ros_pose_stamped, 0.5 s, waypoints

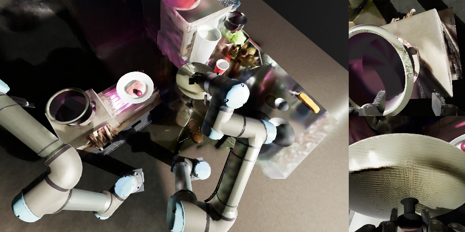R 440 -212 643, 71 0 -70, 0 100 0, 35. L 470 654 460, 18 -32 -93, -24 90 -36, 65. Camera 75 16 1185, 32 -14 -94, -17 -98 9
right_pose: {position: {x: 0.4396, y: -0.2117, z: 0.6429}, orientation: {x: 0.000, y: 0.923, z: 0.000, w: 0.385}}
right_gripper: {position: 0.0351}
left_pose: {position: {x: 0.4697, y: 0.6542, z: 0.4598}, orientation: {x: -0.133, y: 0.973, z: -0.173, w: 0.071}}
left_gripper: {position: 0.0655}

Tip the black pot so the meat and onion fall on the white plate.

right_pose: {position: {x: 0.4388, y: -0.2121, z: 0.6422}, orientation: {x: 0.001, y: 0.923, z: 0.000, w: 0.385}}
right_gripper: {position: 0.0001}
left_pose: {position: {x: 0.4461, y: 0.6711, z: 0.5205}, orientation: {x: -0.151, y: 0.958, z: -0.129, w: 0.208}}
left_gripper: {position: 0.0662}
